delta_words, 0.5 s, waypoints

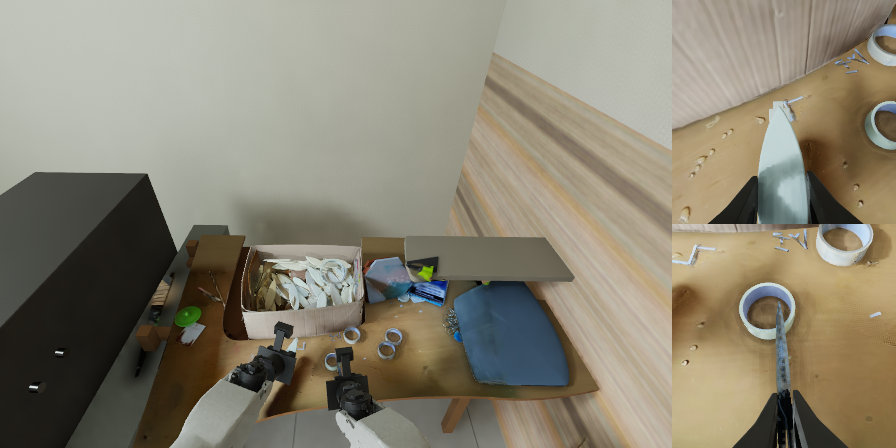R 23 875 445, -13 72 68, 99 3 16, 9. L -126 841 500, 25 67 70, 94 1 -34, 29. Base. Camera 916, 0 61 79, 100 -1 0

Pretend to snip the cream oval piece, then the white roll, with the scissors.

R left 13 up 34 away 19 tipaway 4 ccw 19 tipleft 3 close 9 L right 5 down 2 near 6 tipaway 5 tipright 2 close 29 B500500500
